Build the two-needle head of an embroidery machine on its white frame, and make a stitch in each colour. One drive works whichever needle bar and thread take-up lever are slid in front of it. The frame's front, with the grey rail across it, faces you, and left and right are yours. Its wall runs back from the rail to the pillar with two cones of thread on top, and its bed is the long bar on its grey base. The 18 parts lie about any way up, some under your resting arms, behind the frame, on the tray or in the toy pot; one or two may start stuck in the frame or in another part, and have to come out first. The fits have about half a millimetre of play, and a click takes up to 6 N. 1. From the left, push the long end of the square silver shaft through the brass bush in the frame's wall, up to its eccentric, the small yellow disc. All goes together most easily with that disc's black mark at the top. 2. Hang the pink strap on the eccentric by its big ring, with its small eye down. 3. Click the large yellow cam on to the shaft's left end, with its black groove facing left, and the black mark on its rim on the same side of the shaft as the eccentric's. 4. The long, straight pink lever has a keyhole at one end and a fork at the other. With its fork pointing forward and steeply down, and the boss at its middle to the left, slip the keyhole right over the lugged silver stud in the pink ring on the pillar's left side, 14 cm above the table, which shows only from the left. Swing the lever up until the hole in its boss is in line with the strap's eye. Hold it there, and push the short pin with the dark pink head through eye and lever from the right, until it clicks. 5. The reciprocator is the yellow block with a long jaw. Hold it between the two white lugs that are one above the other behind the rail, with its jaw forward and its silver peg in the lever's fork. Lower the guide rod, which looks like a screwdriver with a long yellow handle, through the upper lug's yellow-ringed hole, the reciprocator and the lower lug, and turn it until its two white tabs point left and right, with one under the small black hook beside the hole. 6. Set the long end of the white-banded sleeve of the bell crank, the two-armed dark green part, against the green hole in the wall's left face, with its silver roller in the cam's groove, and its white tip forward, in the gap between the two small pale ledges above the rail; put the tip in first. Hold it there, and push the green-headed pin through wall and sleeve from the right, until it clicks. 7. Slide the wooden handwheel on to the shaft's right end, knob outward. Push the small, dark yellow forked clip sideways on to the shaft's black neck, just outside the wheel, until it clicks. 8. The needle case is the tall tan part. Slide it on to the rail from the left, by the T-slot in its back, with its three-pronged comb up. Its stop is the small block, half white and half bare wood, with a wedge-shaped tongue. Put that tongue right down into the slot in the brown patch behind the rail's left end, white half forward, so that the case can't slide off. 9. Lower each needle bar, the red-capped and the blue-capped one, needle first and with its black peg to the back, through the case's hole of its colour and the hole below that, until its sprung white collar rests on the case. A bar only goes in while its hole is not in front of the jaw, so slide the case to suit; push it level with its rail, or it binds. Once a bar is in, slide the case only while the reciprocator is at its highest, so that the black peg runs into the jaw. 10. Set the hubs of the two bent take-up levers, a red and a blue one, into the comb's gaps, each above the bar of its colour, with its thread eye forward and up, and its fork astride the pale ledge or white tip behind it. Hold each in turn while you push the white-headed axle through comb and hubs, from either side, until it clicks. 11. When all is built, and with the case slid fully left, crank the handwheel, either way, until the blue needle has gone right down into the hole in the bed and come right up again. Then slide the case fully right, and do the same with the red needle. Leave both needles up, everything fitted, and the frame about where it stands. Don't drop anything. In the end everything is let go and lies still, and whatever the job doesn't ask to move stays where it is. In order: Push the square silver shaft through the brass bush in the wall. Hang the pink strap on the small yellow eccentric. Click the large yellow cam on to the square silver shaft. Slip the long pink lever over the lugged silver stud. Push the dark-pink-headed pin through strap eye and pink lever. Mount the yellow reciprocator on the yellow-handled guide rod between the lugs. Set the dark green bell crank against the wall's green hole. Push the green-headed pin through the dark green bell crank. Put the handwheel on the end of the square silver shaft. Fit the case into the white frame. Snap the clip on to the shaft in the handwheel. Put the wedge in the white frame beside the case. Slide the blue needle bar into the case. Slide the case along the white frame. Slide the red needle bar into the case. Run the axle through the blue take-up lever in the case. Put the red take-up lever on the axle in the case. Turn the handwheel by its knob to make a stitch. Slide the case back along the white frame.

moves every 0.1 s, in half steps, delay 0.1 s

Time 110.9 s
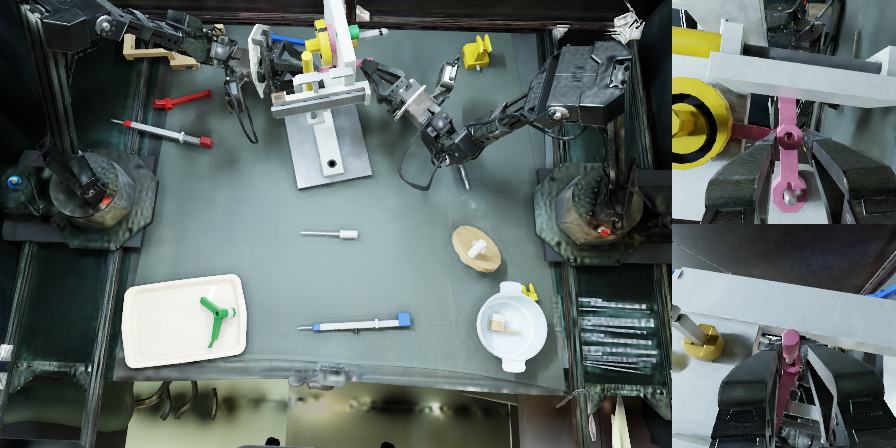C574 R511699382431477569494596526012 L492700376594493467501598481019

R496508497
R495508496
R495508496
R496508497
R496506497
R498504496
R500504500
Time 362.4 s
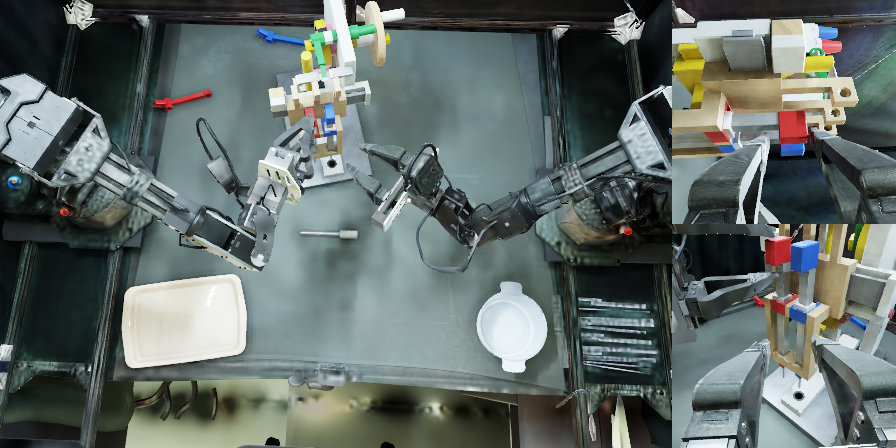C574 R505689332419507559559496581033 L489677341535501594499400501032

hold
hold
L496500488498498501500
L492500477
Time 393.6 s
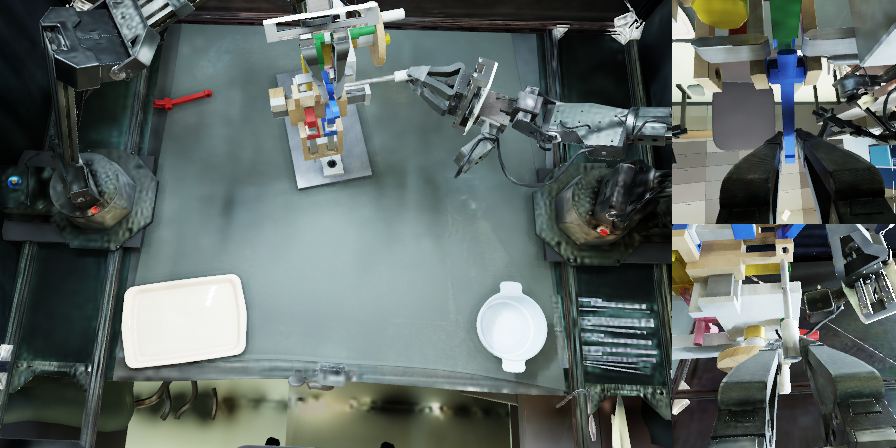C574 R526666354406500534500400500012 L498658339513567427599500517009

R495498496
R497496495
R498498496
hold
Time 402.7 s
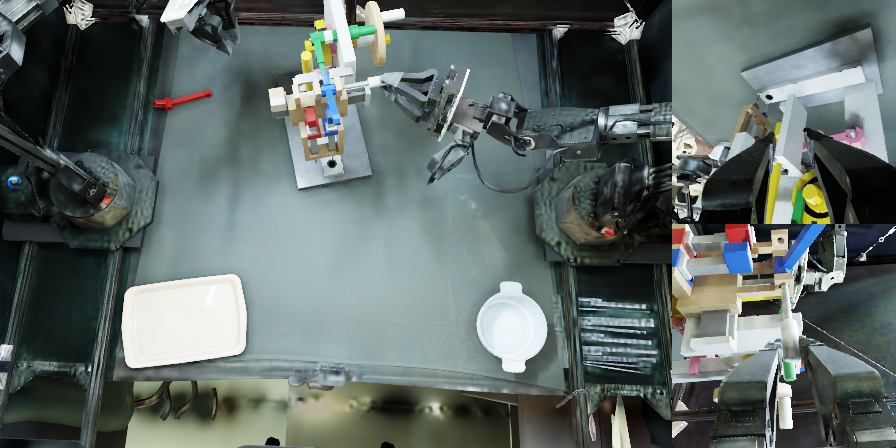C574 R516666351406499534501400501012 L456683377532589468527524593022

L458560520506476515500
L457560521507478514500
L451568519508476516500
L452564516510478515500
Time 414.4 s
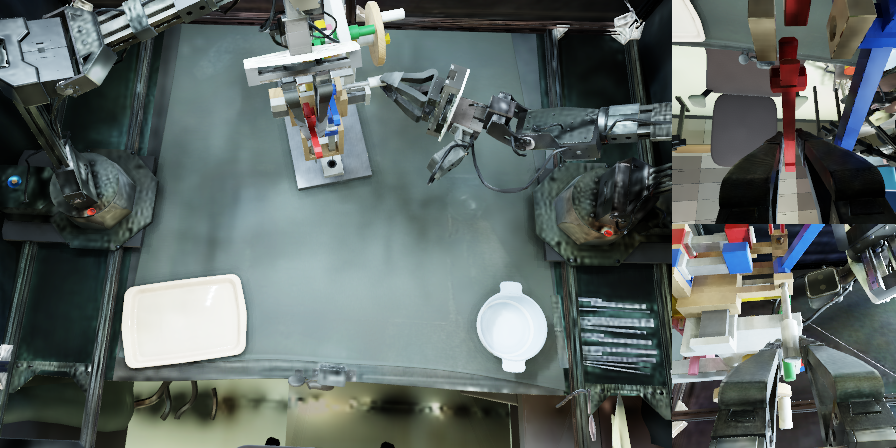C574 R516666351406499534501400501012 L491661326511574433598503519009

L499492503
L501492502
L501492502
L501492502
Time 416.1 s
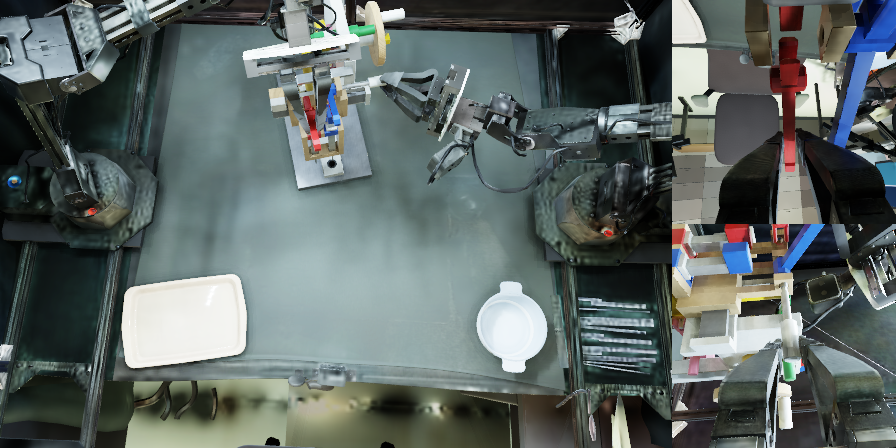C574 R516666351406499534501400501012 L491659329512573433598501518009

L502506517
L502506517
L502508517
L504506512
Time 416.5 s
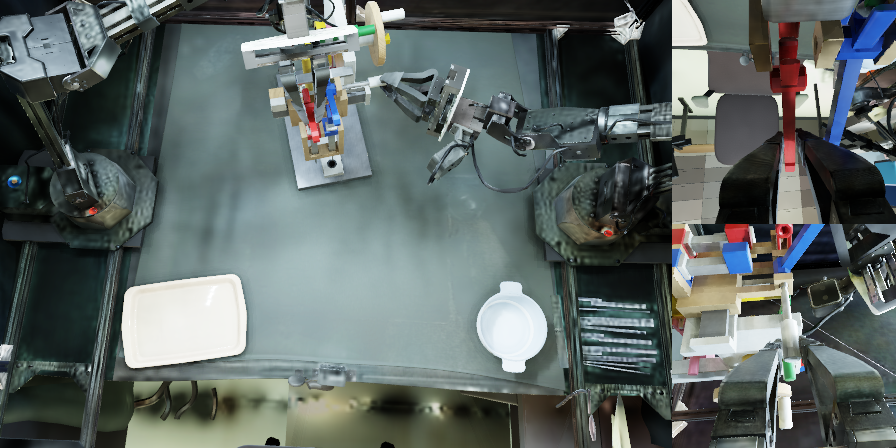C574 R516666351406499534501400501012 L490659331512573433598501518009

L505508509
L505506504
L504506503
L504508503
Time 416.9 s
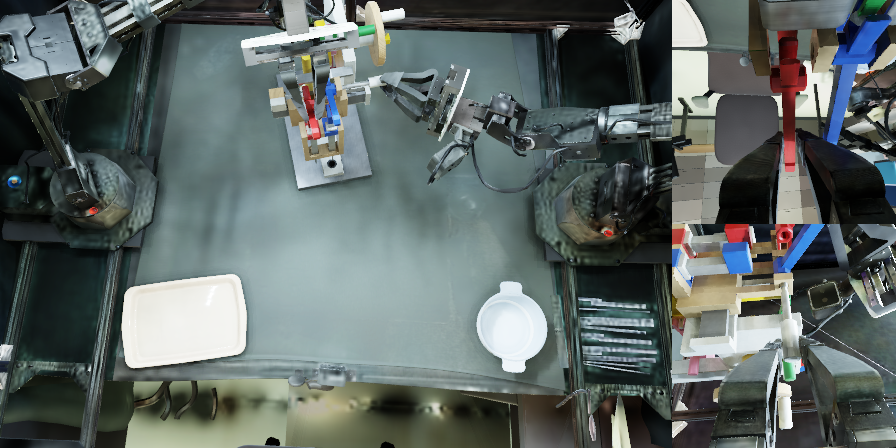C574 R516666351406499534501400501012 L491659332512573433598501518009

L504506503
L504506503
L501504502
hold
hold
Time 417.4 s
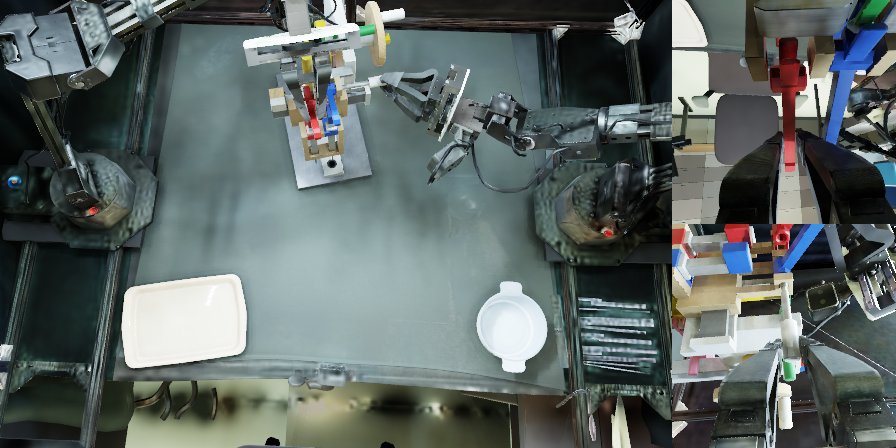C574 R516666351406499534501400501012 L491659332511573433598501518009

hold
L499502503
L500502504
L498504505
L498504505
L498504508
L498504505
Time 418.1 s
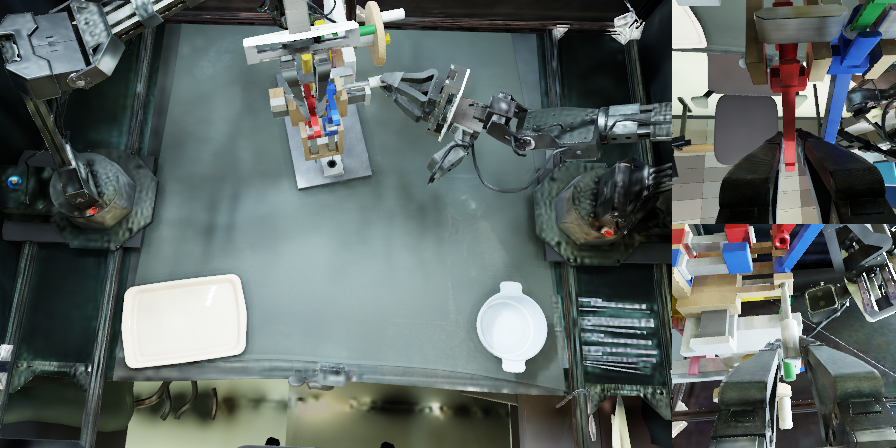C574 R516666351406499534501400501012 L491660333512573433598501518009

L498502505
L499502507
L498502508
L498500508
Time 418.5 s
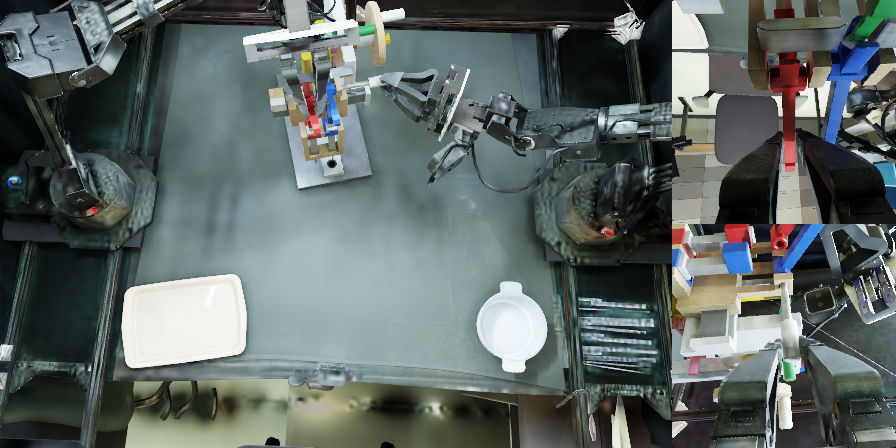C574 R516666351406499534501400501012 L491660334511573433598502518009

L499500507
L499500507
L498500505
hold
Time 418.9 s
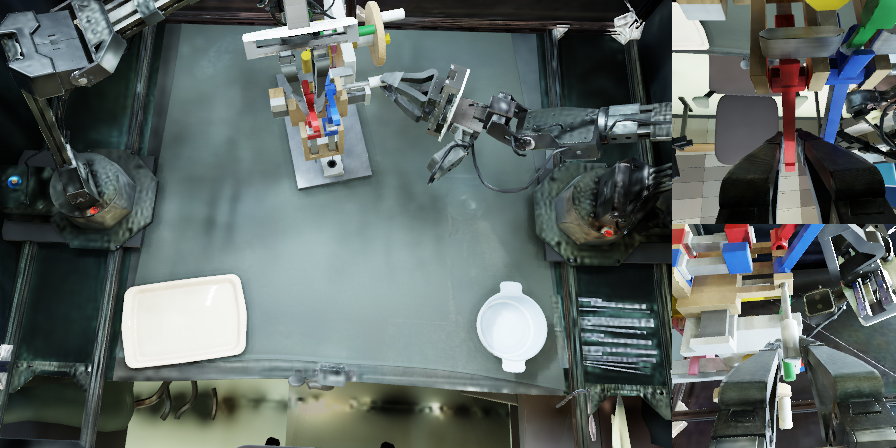C574 R516666351406499534501400501012 L490660335511573433598502518009

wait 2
L500500504
L499500507
L499500507
L498498505
L500498504
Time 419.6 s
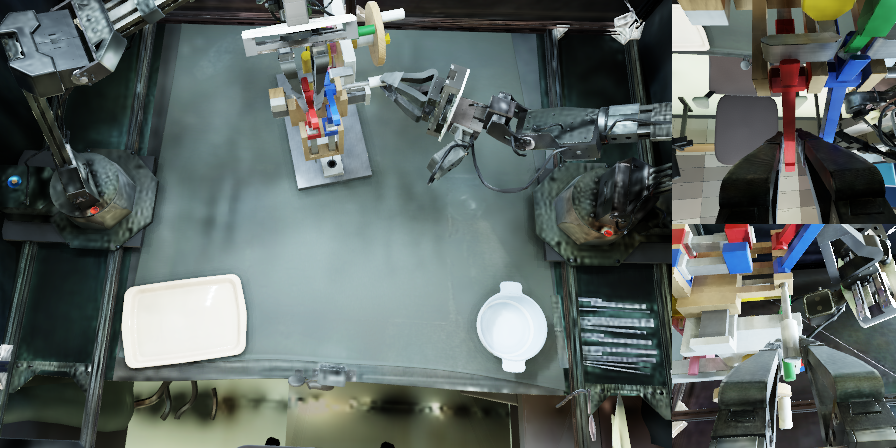C574 R516666351406499534501400501012 L490660336511573433598502518009

L500498504
hold
hold
hold
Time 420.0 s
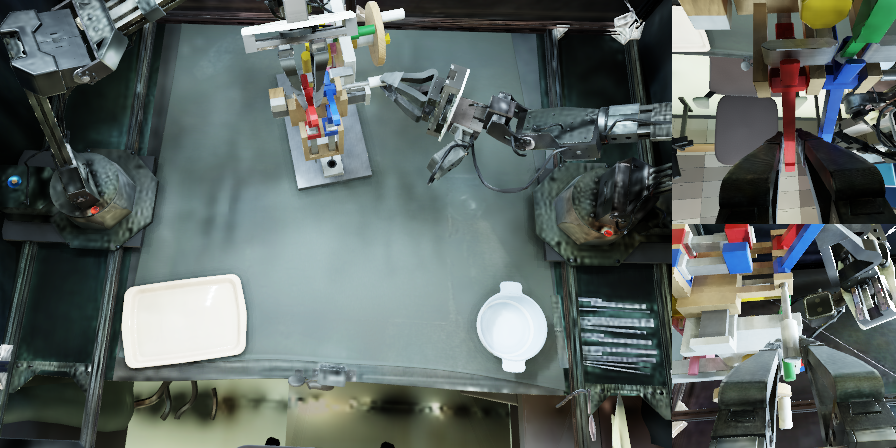C574 R516666351406499534501400501012 L490660337511573433598502518009

hold
R498500501
R496500500
R493502499
R490502498
R490500498
R490502498
R487502498
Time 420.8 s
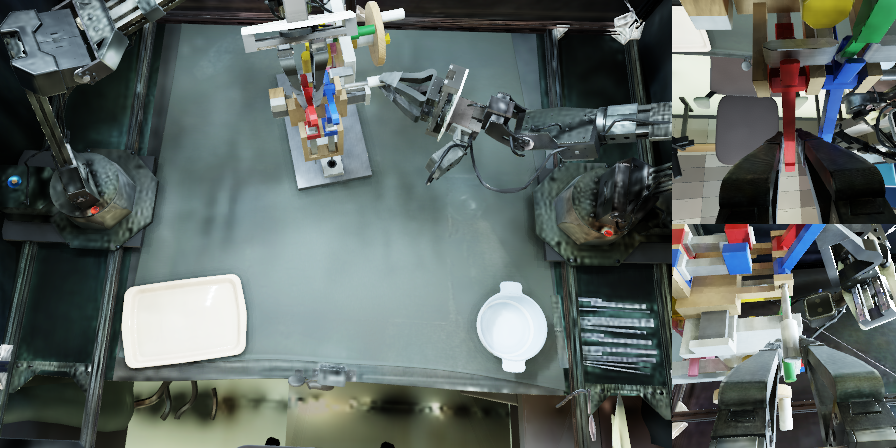C574 R515666351406499534502400502012 L490660337511573433598502518009

R487502498
R487502498
R487502498
R487502498
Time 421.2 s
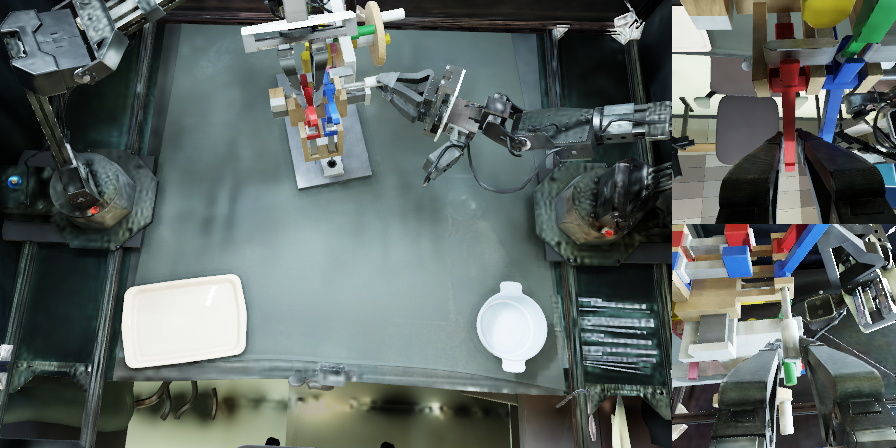C574 R514666351406499534502400502012 L490660337511573433598502518009

R487502498
R487502498
R487502498
R489502497
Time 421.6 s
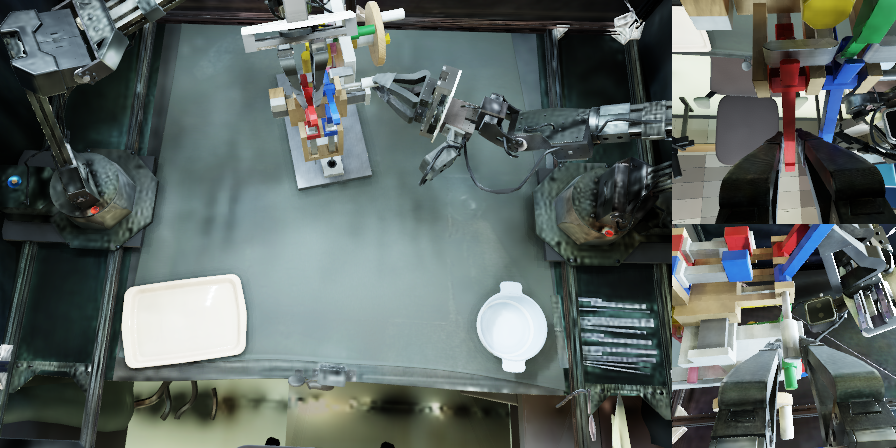C574 R512666351406499534502400502012 L490660337511573433598502518009

R492500498
R493502499
R495500498
R495500498
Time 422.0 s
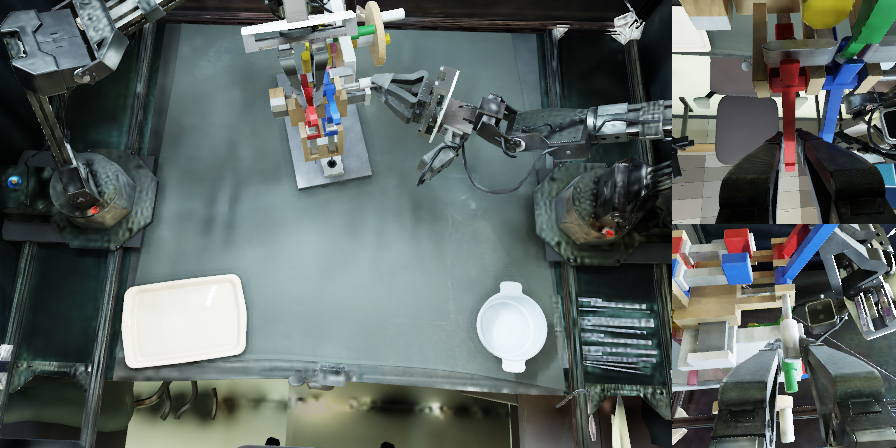C574 R512666351406499534502400502012 L490660337511573433598502518009

hold
hold
hold
hold
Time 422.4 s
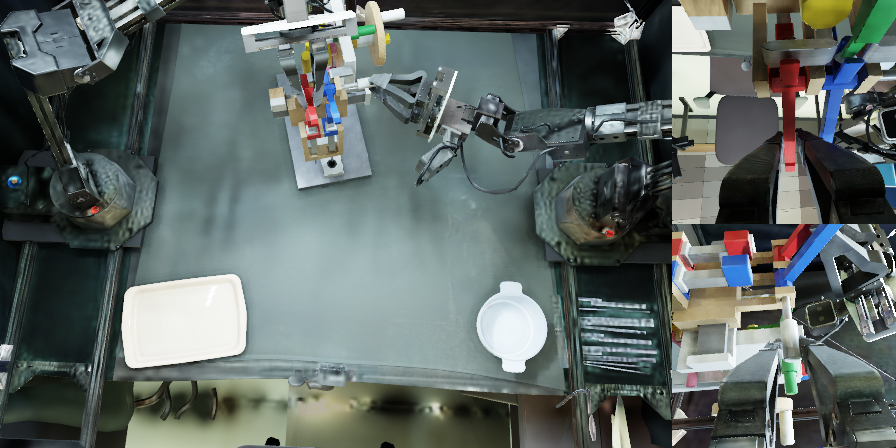C574 R511666351406499534502400501012 L490660337511573433598502518009

hold
R495502498
R491502500501502502490
R490500498
R490502498
R491500500
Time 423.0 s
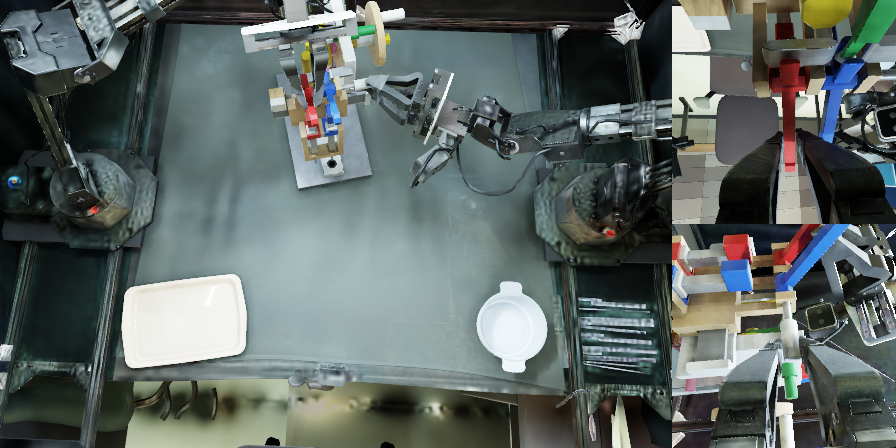C574 R510666350406498535502400501012 L490660337511573433598502518009

R493498499
R493500499
R494500501
R494500501
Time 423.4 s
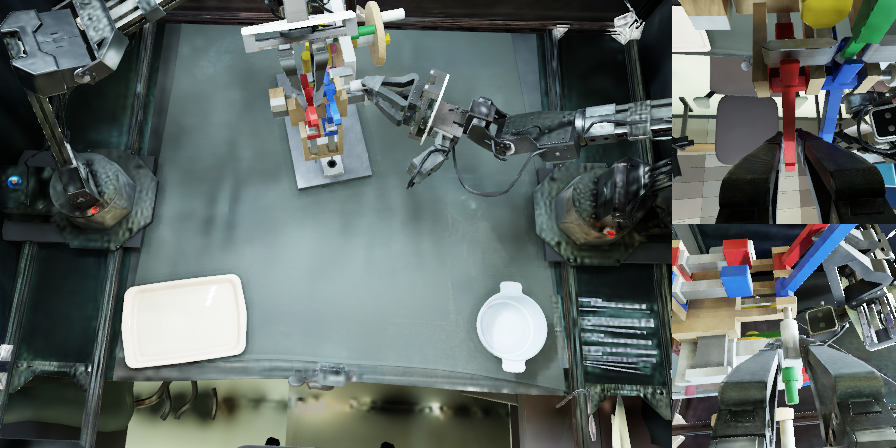C574 R508666350406498535503400501012 L490660337511573433598502518009

R493500499
R493500499
R491500500
R491500500
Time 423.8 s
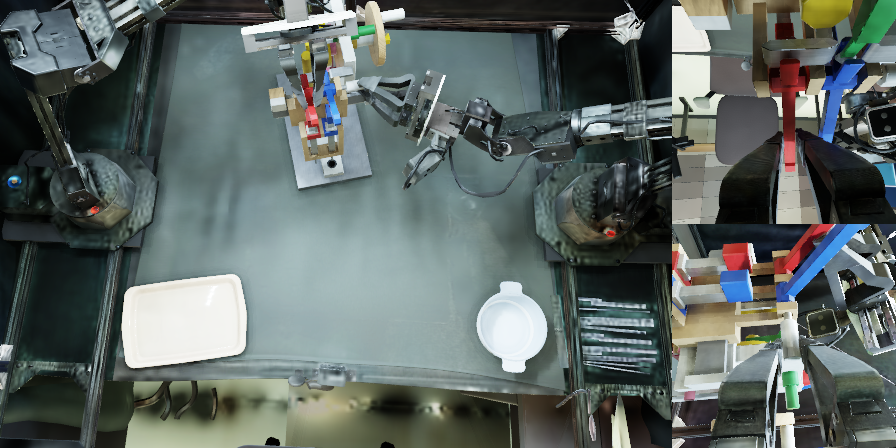C574 R507666350406498535502400501012 L490660337511573433598502518009

R490500498
R490498498
R490498498
R493500499
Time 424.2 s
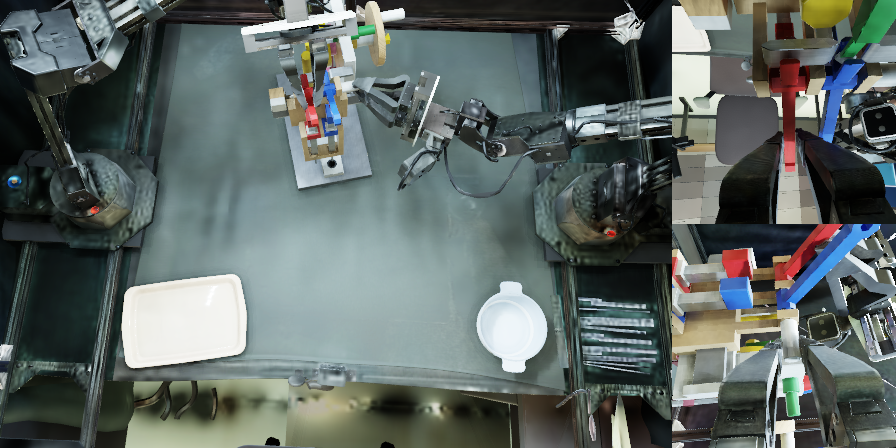C574 R505666350406498535502400501012 L490660337511573433598502518009

R496500500
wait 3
R497500499
R495500498
R495500498
R495500498
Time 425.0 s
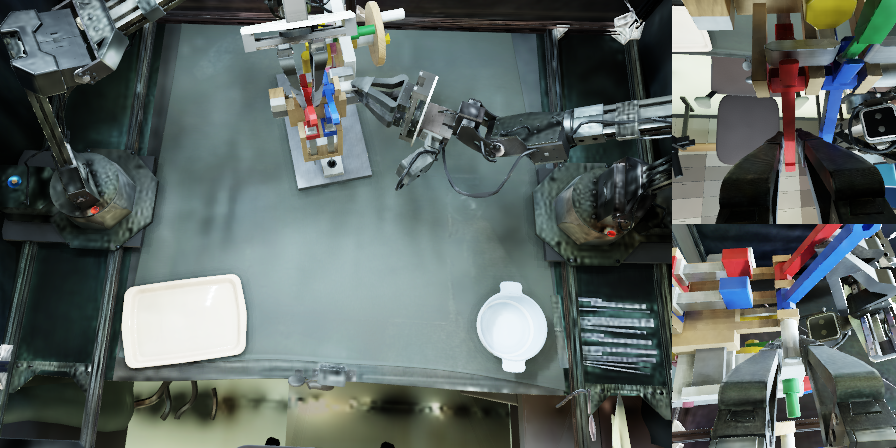C574 R505666350406498535503400501012 L490660337511573433598502518009

R496500497
R496500497
R496500497
R496500497
R496500497
R496500497
R496500497
R496500497
R496500497
R496500497
R496500497
R494500497
R493498495
R493500495
R493500495
R493498495
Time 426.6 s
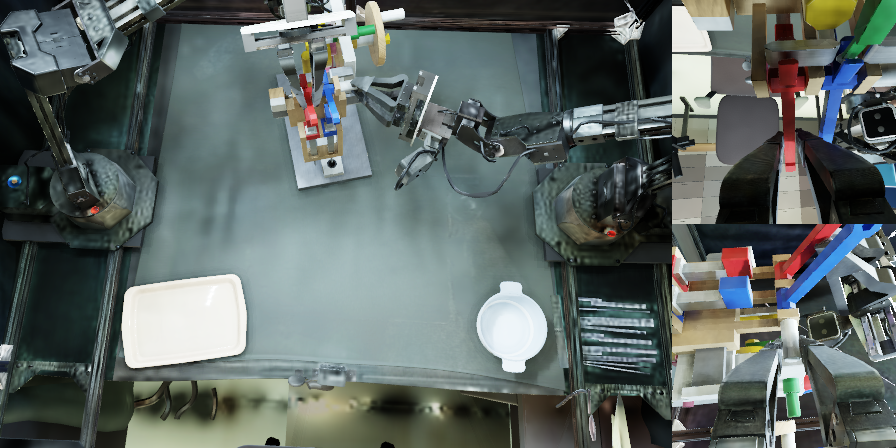C574 R505666350407498536503400501012 L490660337511573433598502518009

R493498495
R493498495
R493498495
R493498495
R493498495
R493498495
R494500494
R493498495
R493498495
R494500494
R494500494
R493498495
R493500495
R496500497
R500498500500500500490
R500500500500500500515 L500500500501500497514
R500500500500500500515 L502500499501500497513
R500500500500500500512 L500500500500500500509
L493500499
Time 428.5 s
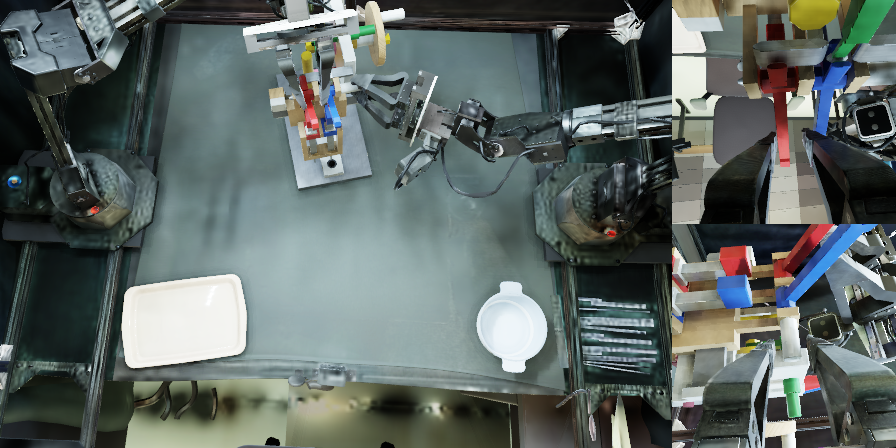C574 R505666350407498536503400501025 L491660338513573433598500519020

L493500499
L495500498
L496500500
R513498495 L497492506
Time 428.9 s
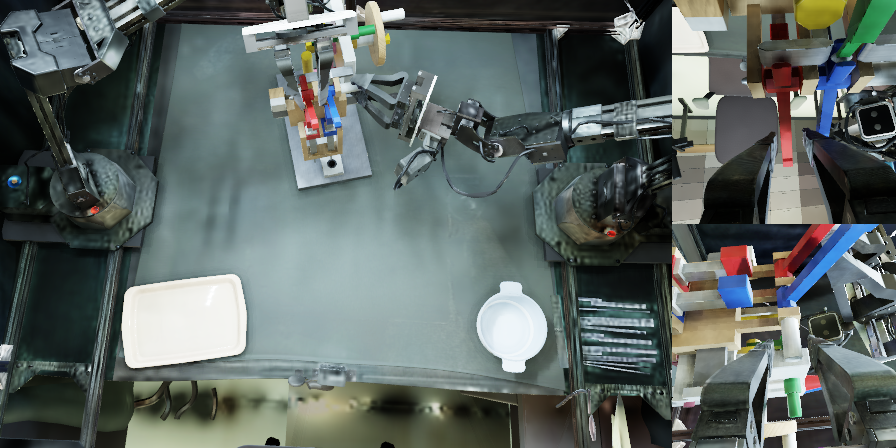C574 R505666350407498536503400501026 L490660337512573433598501518020

R523498492 L496484514
R522500491 L499486514
R524502490 L500488518
R523504488 L500490521
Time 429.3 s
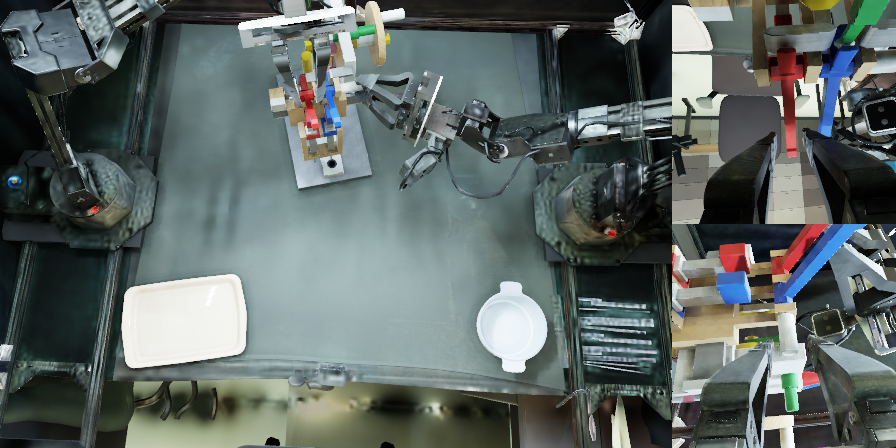C574 R507666349407498536503400501026 L489657338511573433599501517020

R526502489 L501490522
R524502490 L501490522
R521504489 L501492520
R522506491 L500490518
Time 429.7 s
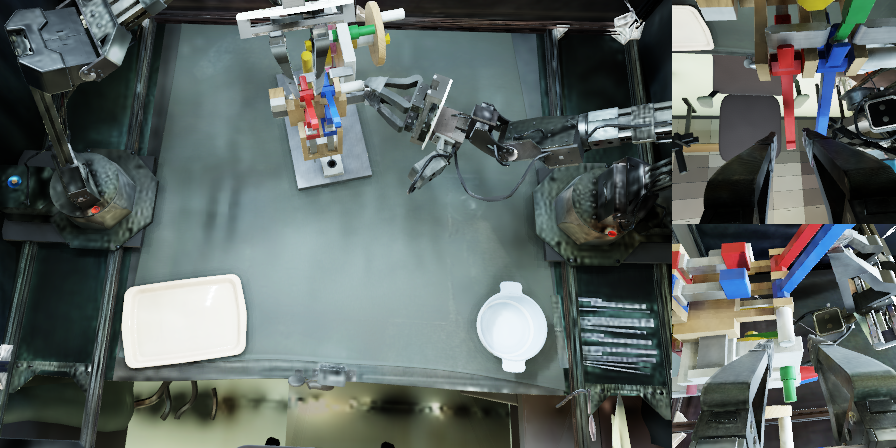C574 R510665348407497536503400501026 L489655340511573433599501517020

R521506489 L501492520
R517506493 L501496515
R510506497 L503500514
R507506496 L503502510
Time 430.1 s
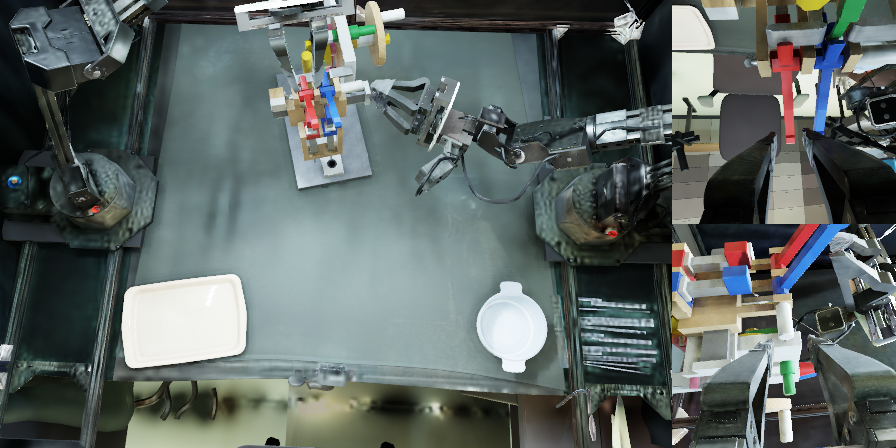C574 R512665347407497536503400501026 L489654341511573433599501517020

R507506496 L503502510
R505504497 L502502508
R505506497 L502502508
R504504498 L502502508
